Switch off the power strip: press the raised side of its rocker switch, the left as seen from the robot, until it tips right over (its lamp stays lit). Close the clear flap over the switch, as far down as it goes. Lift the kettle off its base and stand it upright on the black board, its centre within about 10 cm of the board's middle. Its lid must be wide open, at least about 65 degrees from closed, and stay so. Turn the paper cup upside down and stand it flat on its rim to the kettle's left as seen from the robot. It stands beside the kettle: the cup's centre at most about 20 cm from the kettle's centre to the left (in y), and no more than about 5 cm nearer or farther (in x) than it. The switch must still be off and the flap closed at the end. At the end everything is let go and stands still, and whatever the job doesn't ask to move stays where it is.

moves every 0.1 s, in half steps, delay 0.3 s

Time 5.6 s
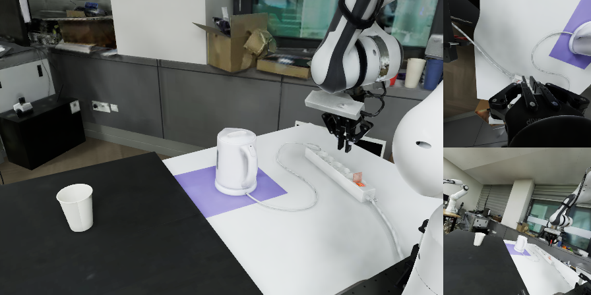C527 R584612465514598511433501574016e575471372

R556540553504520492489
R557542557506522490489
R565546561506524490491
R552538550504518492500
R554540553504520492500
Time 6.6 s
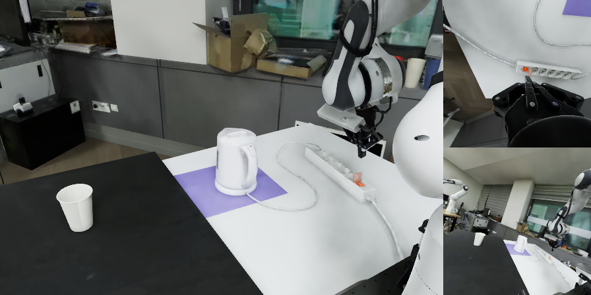C527 R605626481524596510456501590000e575485391

R529548531504512496500
R527544529504512498500
R525538525504510498500
R517526521504508498500
R513522515504506500500
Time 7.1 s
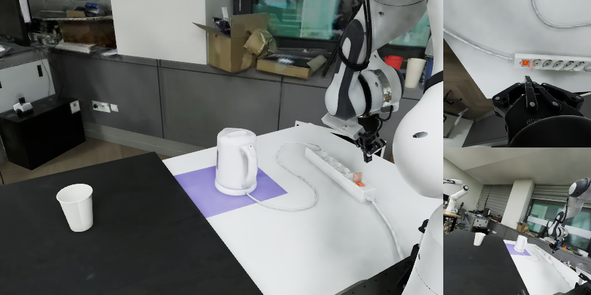C527 R612634486528595509464502593000e575493398

R510520510
R508520508
R508520506
R508520506
R508520506
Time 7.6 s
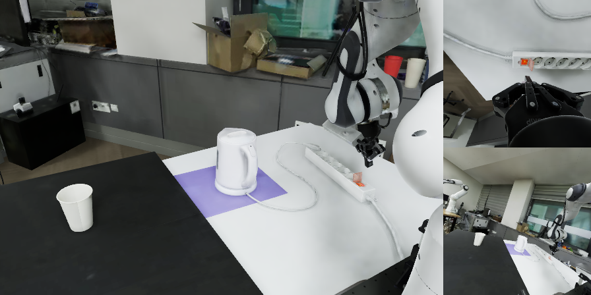C527 R614638489529595509466501594000e575498401

R508514506
R508510504
R508504504
R506502504
R506500504
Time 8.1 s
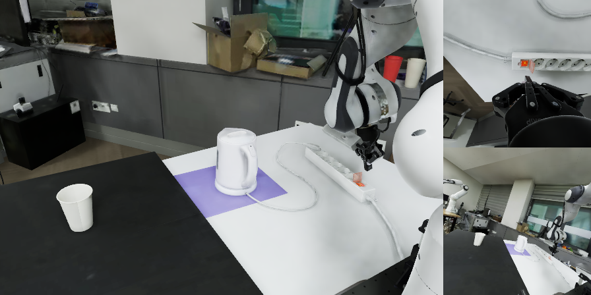C527 R614641489529595509466501594000e575500402

R506500502
R506502502
R504502500
hold
hold
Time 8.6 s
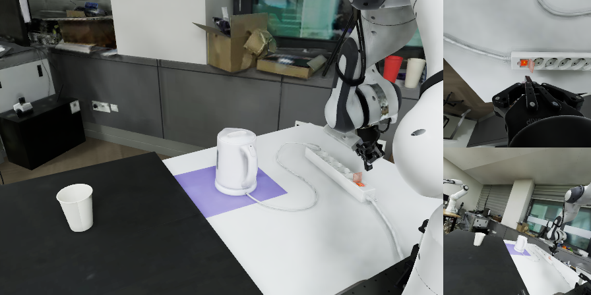C527 R615641489529595510467500594000e575500403

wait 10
R486512491498498500500
R475520485
R471524483498496500500
R473530483
R479530483
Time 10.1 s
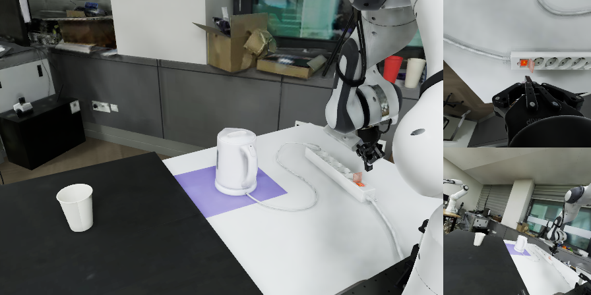C527 R614642489528595510467500594000e575501403

R487530485
R491526488
R492522490
R494520494
R496518496
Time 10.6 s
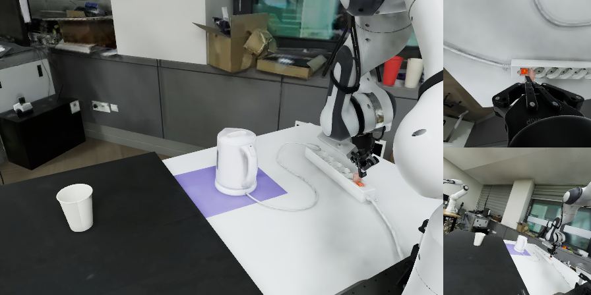C527 R610648487528596510464501593000e573503404

R496518498
R498514500
R498510500
R498506502
R498504502
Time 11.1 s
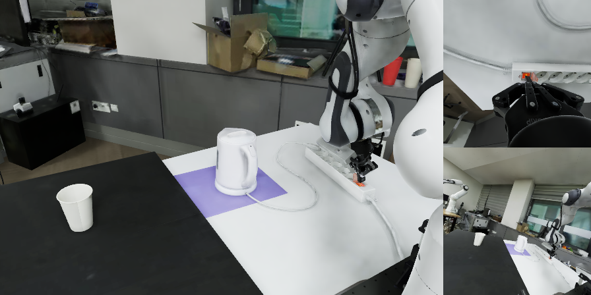C527 R609651486528596510464501593000e573505405

R498502502
hold
hold
hold
R504500502
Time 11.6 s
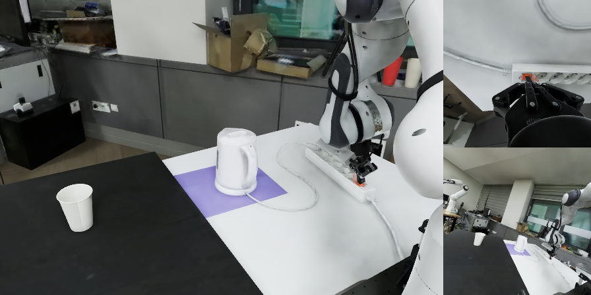C527 R609651486528596510465501594000e573506406

R506498500
R506498500
hold
hold
hold
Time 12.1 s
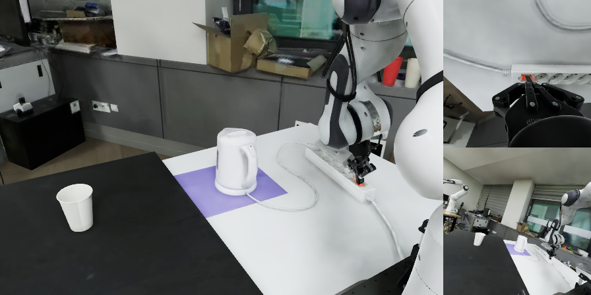C527 R609652487528595510466501594000e572506406

R498504500
R498508500
R500512500
R500514500
R500514500
R500514502
R500516500
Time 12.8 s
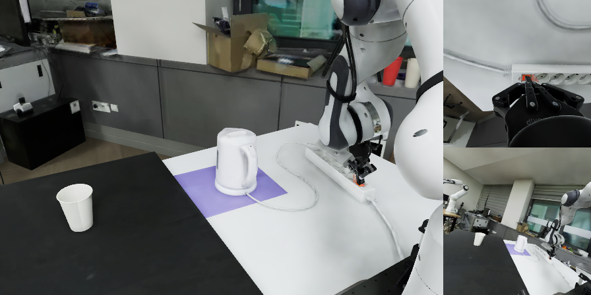C527 R609653486529595510465501594000e572507406

R500520500
R500522500
R500526500
R500530500
R500534500
R500538498
R500542498
R500500500
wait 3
R500480498
R502460498
R502438498
R500416496
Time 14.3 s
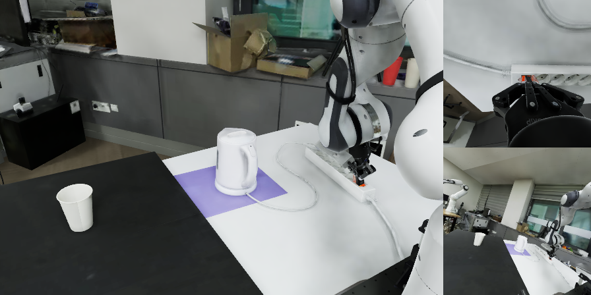C527 R609653487529595510466500594000e572507406

R492420504
R486430507494498502500
R479454521492498502500
R476472533492498502500
R479486529492498502500
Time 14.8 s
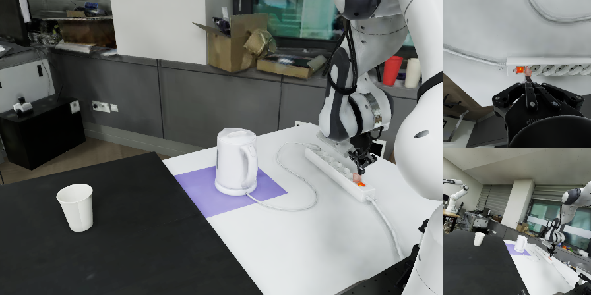C527 R610643492529595513466498594000e571504404

R481504527494498502500
R485518523494498502500
R491520516492498502500
R494526508492498502500
R496526502494498502500
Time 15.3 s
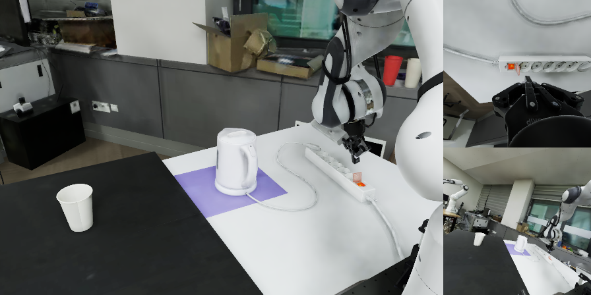C527 R606640498529595513466498594000e570503404

R496526498494498502500
R496524496494498502500
R496518498494498502500
R496516500
R494516500
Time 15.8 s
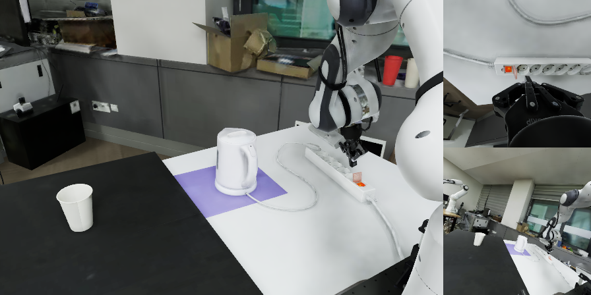C527 R606644499530595512466499594000e570507406

R494518498
R494514498
R494510498
R494504498
R494502498
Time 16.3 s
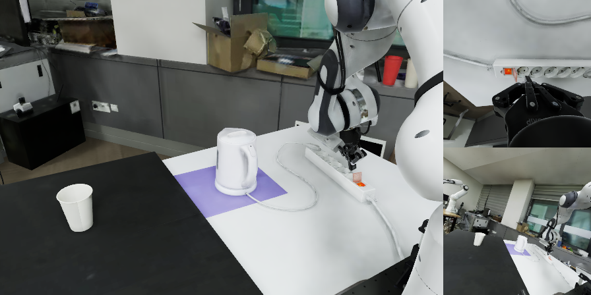C527 R606647499530595511466500594000e570509407

R494500498
R496500496
R500500496
R502500496
R504498496
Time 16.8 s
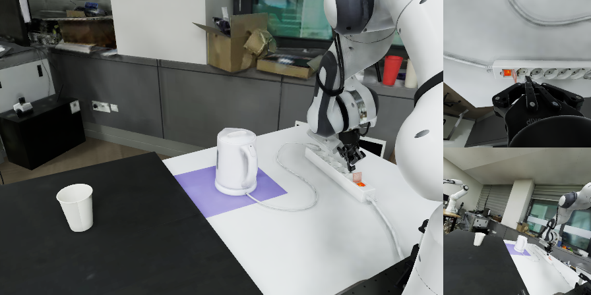C527 R605648499530595511466500594000e570510407

hold
hold
hold
R496498498
R498498498
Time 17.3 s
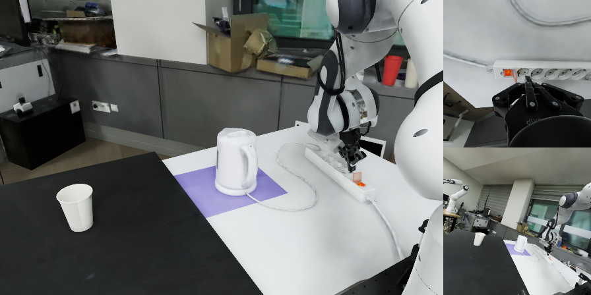C527 R606648499529595510465501594000e570510407

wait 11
R502500492
R503500486
R505500484
R505500482502500500500
R507500482
R507500484
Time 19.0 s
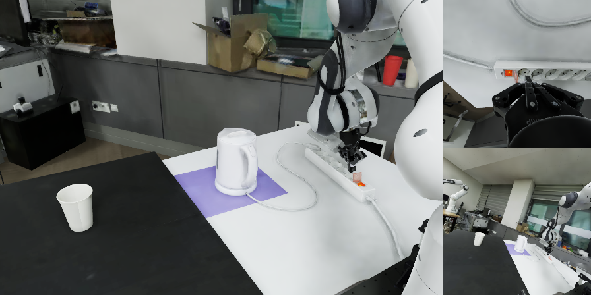C527 R606648498529595509466502594000e571509407

R509500484
R509500486506498500500
R509498488506498500500
R509498488506496500500
R509498486506496500500
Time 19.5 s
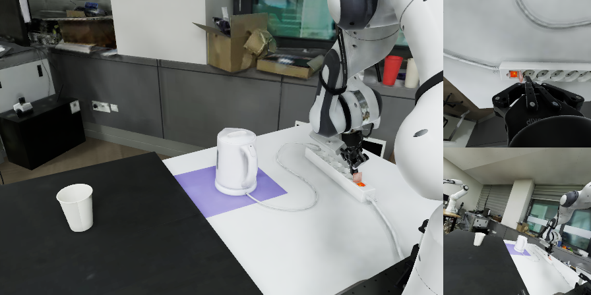C527 R607649494529595507466503594000e571508407

R509498488506496498500
R509498488506496498500
R509498488506496498500
R509496488506496498500
R509496488506496498500
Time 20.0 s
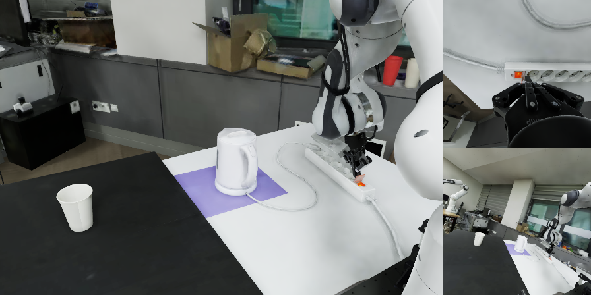C527 R608649491528596508467502594000e571506406

R509496488506496498500
R507496488506496498500
R509496488506496498500
R509496488504496498500
R508496490504496498500
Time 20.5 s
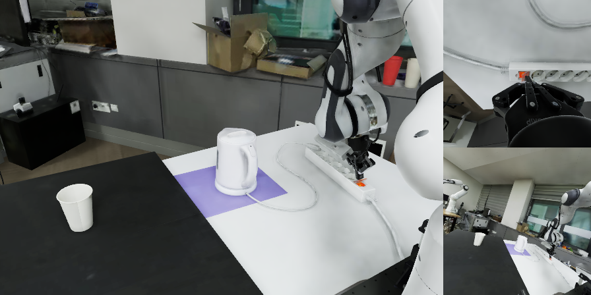C527 R609649488528596508467502594000e571505405

R506498494506496498500
R506502496506496498500
R506504496506496498500
R506506496506496498500
R506508500506494498500
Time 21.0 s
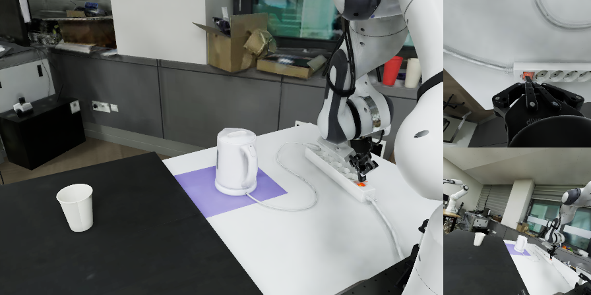C527 R610649485528596508467502594000e571504405

R506510504506496498500
R506514508506496496500
R506516510506496496500
R505520512506496496500
R505524512506496496500
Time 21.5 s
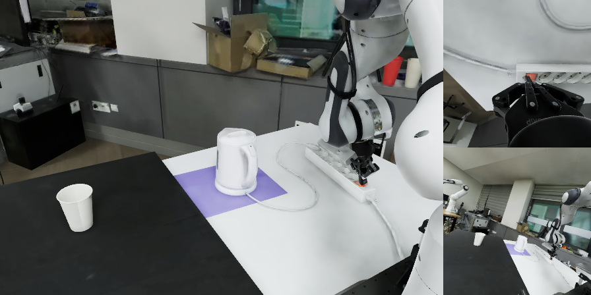C527 R610651483528596508467502594000e571504405

R505526514506496496500
R505530514506496496500
R505534514506496496500
R505540514506496496500
R505544514506496496500
R500500500500500500500
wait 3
R488464495500500504514
R474428493498500506512
R443402485495500514530
